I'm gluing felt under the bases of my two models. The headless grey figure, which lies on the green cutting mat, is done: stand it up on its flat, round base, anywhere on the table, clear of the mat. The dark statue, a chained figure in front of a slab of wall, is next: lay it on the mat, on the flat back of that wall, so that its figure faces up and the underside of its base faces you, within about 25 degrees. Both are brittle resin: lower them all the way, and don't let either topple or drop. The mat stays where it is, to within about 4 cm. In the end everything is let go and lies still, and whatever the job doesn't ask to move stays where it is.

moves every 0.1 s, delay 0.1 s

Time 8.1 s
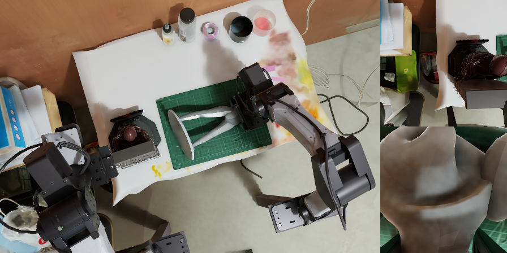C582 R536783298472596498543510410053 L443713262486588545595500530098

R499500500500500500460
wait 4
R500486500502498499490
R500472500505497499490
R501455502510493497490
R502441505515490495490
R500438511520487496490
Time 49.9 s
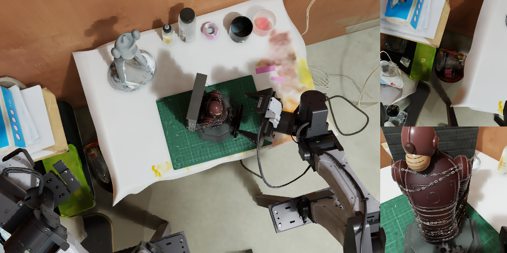C582 R534752294410535527530501595097 L423711250473588539582500557098

R499499496504492505500
R498496495505493505500
R498495496505493506500
R498495496505493506500
R498497496504493505500
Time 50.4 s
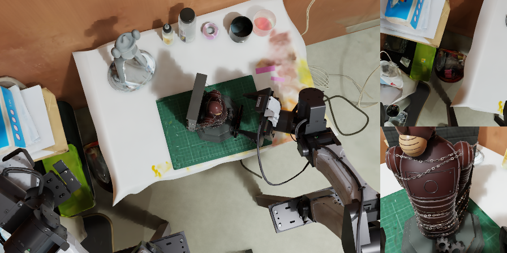C582 R534756294410536525528503596097 L423711250473588539582500557098

R498495495504494505500
R498491495505494506500
R498489495506494506500
R498489494505494506500
R498489494505494506500
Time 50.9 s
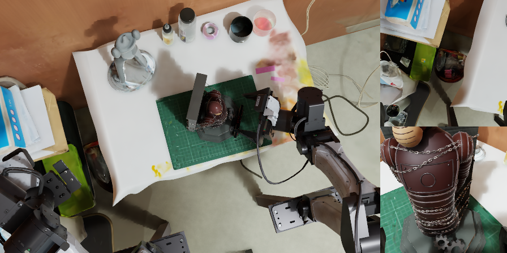C582 R534758294410537524527504596097 L423711250473588539582500557098

R498489494505494506500
R498490494504495505500
R498493494503496504500
R499495496502497503500
R499496498
